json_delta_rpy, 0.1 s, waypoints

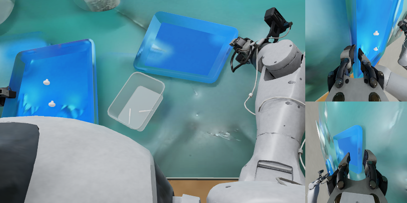R 558 -269 64, 68 39 -62, -29 -64 -72, 40. L 399 421 87, 28 -62 -73, 6 -75 66, 5. Camera -3 -192 858, 43 19 -88, 7 -98 -17

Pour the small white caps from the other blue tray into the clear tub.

{"right": {"position": {"x": -0.3, "y": -0.5, "z": 0.5}, "rotation": {"roll": 0.0, "pitch": 0.1, "yaw": 0.3}}, "left": {"position": {"x": 1.4, "y": 1.9, "z": 23.7}, "rotation": {"roll": 0.8, "pitch": -0.5, "yaw": -0.2}, "grip": 0.00}}
